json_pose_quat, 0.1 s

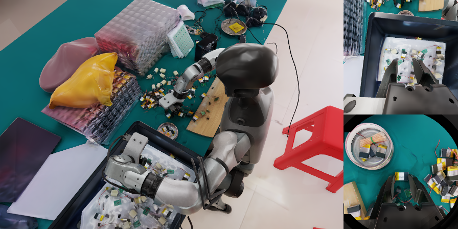R 276 -43 12, 21 45 -87, 90 -43 0, 30. L 258 231 149, -3 -50 -86, -100 5 0, 30. Camera 62 418 867, 20 -47 -86, -92 -40 0
{"right": {"position": [0.276, -0.043, 0.012], "rotation": [0.136, -0.818, -0.515, -0.216], "gripper": 0.030}, "left": {"position": [0.258, 0.231, 0.149], "rotation": [0.190, 0.667, -0.697, 0.179], "gripper": 0.030}}

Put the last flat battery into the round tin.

{"right": {"position": [0.271, -0.043, 0.023], "rotation": [0.131, -0.823, -0.513, -0.205], "gripper": 0.020}, "left": {"rotation": [0.191, 0.667, -0.698, 0.178]}}
